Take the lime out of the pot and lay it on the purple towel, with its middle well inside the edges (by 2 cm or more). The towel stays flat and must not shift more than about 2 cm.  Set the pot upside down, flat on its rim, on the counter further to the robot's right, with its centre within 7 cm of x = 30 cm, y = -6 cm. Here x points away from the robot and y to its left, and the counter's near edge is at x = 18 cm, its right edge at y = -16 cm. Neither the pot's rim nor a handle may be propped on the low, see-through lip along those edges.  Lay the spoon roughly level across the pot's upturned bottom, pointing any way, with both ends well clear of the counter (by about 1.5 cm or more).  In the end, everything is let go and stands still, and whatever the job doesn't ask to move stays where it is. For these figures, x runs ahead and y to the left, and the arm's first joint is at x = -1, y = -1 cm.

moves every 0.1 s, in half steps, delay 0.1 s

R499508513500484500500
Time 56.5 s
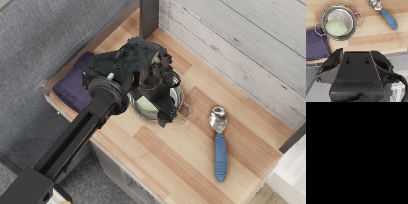C567 R499661313507600498433506574056

R496510526500466502500
R496514530501456504500
R496514530500456502500
R495512532500456502500
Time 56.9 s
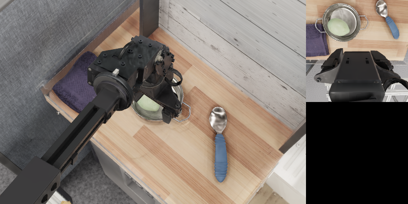C567 R499664315506600498420506559056

R495512532501456504500
R495512532501456504500
R495514532501458504500
R493514532503456503500
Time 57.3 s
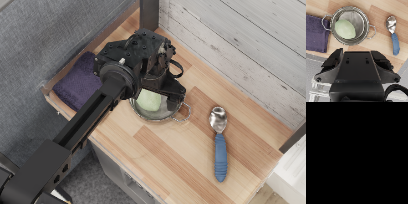C567 R499668319504600498406505533056

R494514530503456503500
R494512530500458502500
R493512532500458502500
R493514530501456504500
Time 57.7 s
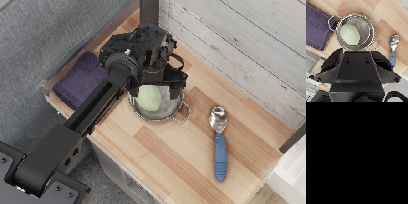C567 R499671323502600499400502505056

R494514530503456503500
R496516526503456503500
R495518522500460502500
R493512516500474502500
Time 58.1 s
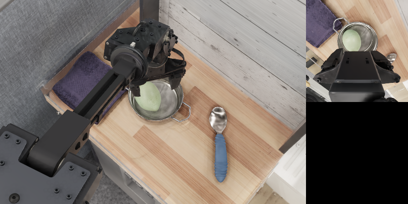C567 R499675326500600499403500477056

R492508512502480502500
R494506510504482501500
R493510506502482502500
R492512502500482502500
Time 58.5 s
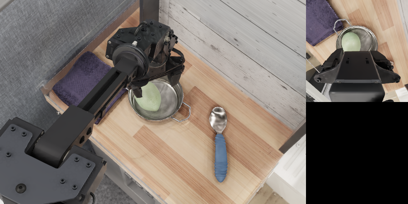C567 R499677327500600500406500465056

R492514502500482502500
R492514500498484502500
R494508499498490502500
R494502501
